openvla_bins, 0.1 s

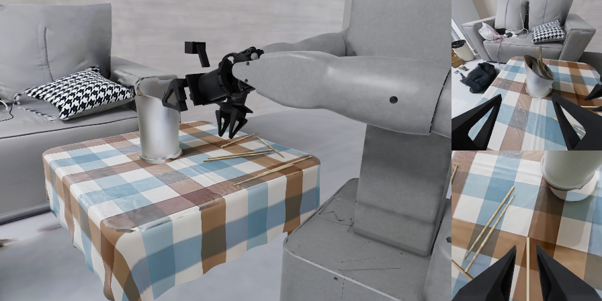R 2 -52 1020, -28 95 -13, -78 -15 61, 35. L -105 -120 773, -74 17 65, 61 -23 76, 89. Camera 329, 0 -94 -33

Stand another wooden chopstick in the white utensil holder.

129 130 130 128 128 128 102 128 128 128 128 128 128 253
